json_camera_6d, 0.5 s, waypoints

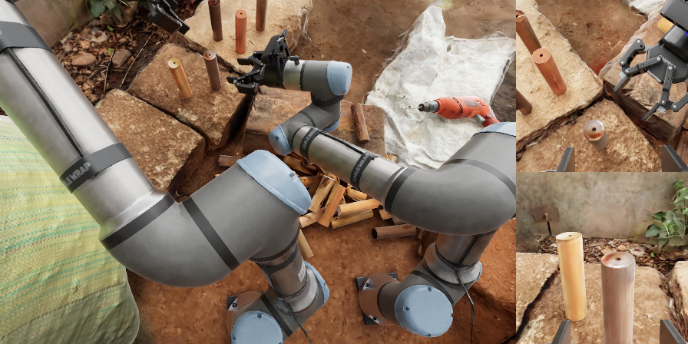R -68 -294 769, -87 -23 43, 39 -86 33, 69. L -173 -339 582, 43 4 90, 42 88 -24, 67. Camera 924, 7 -30 -95
{"right": {"position": [-0.068, -0.294, 0.769], "rotation": [-0.293, -0.458, -0.839, 0.388, -0.859, 0.334], "gripper": 0.069}, "left": {"position": [-0.173, -0.339, 0.582], "rotation": [0.797, -0.481, -0.365, 0.419, 0.876, -0.238], "gripper": 0.067}}

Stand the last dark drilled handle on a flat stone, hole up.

{"right": {"position": [-0.021, -0.274, 0.725], "rotation": [-0.292, -0.458, -0.839, 0.388, -0.859, 0.334], "gripper": 0.070}, "left": {"position": [-0.173, -0.339, 0.582], "rotation": [0.797, -0.480, -0.366, 0.419, 0.876, -0.239], "gripper": 0.067}}
